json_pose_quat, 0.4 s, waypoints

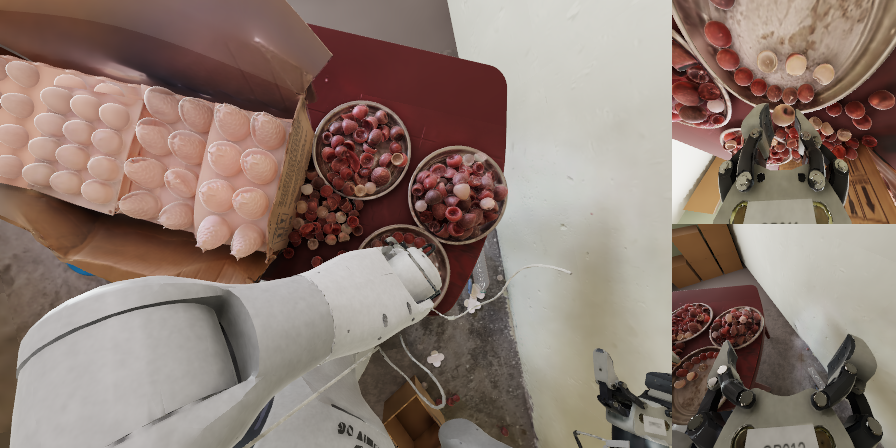R 456 -350 297, 92 25 -29, 25 -97 -2, 126. L 375 44 86, 8 -8 -99, -94 33 -11, 29. Camera 389 200 704, -3 -2 -100, 53 -85 0
{"right": {"position": [0.456, -0.350, 0.297], "rotation": [0.083, -0.798, -0.097, -0.589], "gripper": 0.126}, "left": {"position": [0.375, 0.044, 0.086], "rotation": [0.012, -0.575, 0.816, -0.056], "gripper": 0.029}}

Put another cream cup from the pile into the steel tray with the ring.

{"left": {"position": [0.364, -0.059, 0.075], "rotation": [-0.029, -0.742, 0.667, -0.065], "gripper": 0.023}}
